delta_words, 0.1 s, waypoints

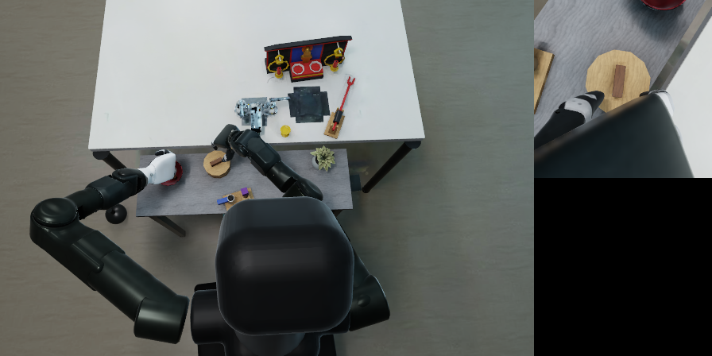R -163 1170 456, -38 91 -18, -57 -7 82, 39, tips -30 54 207, -23 108 201, -28 70 135, -50 80 129, -71 91 124. L -348 1163 404, -14 90 41, 98 6 21, 31, tips 12 58 214, 6 109 210, 19 64 148, 41 72 143, 64 83 142. Camera 1188, 0 95 30, 100 0 0

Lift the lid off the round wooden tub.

R left 3 down 7 cw 1 open 5t500502500i500499500 L right 3 down 1 near 1 tipaway 1 open 7t500501500i500499500
